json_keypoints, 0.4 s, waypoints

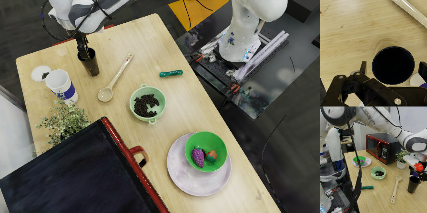R 575 -363 142, -3 0 -100, 50 87 -2, 88. Camera 795 338 940, -30 -34 -89, -74 68 -1
{"arm": {"points": [578.8, -363.0, 262.4, 548.8, -410.1, 143.3, 602.2, -316.6, 141.5]}}

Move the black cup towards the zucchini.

{"arm": {"points": [581.9, -363.9, 221.4, 554.7, -410.6, 101.4, 608.7, -317.0, 101.4]}}
